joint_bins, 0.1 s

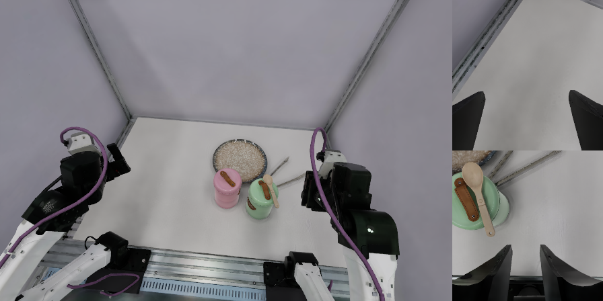R joints 1 43 71 -69 1 -1, 178 -303 293, 74 0 -67, 1 -100 0, 31. L joints -19 36 52 -41 -42 -22, 226 337 297, 85 41 -32, 45 -89 7, 89. Camera -113 -68 834, 62 4 -78, 9 -100 2

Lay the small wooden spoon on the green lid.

130 128 128 128 129 129 210 128 128 128 128 128 128 255
